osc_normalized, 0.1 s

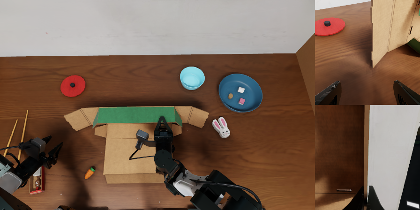R 346 -65 158, 100 -1 -7, 7 1 100, 3. L 287 362 84, 82 -45 -35, -48 -88 1, 54. Camera 78 -32 896, 41 -2 -91, -2 -100 1

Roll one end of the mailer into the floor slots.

[-0.007, 0.000, 0.000, 0.000, 0.000, 0.000, 1.00, 0.000, 0.000, 0.000, 0.000, 0.000, 0.000, -0.20]
